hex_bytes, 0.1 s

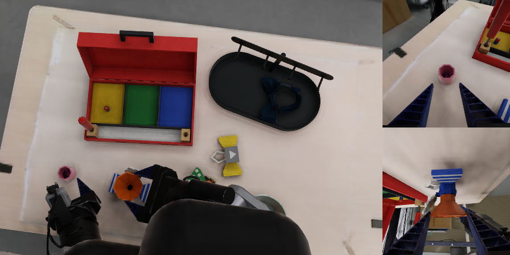R -137 1136 65, -67 71 21, -29 1 -96, 66. L -299 1171 73, -35 57 74, 90 1 43, 49. Camera 1222, 0 98 18, 100 0 0

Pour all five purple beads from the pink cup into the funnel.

800800800800800800C1F800800800800800800841
